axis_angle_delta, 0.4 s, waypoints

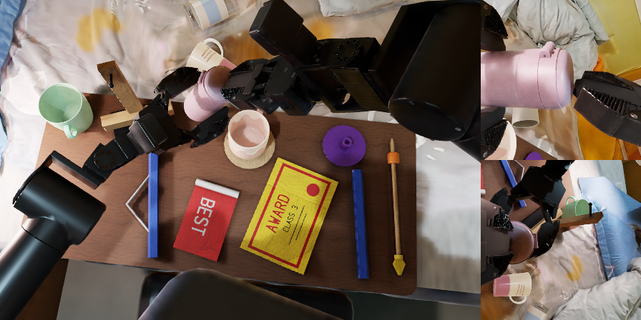R 447 65 323, 22 68 -70, 95 -31 0, 0. L 475 103 226, 71 -66 -25, -70 -63 -34, 64. Camera 164 24 925, 26 3 -97, 10 -99 0

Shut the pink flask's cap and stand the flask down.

right position: 0.1 0.3 -0.6; rotation: 0.66 0.70 0.27 0.3
left position: 0.1 0.1 -0.1; rotation: 0.60 -0.34 0.72 0.1; gripper: 2.3
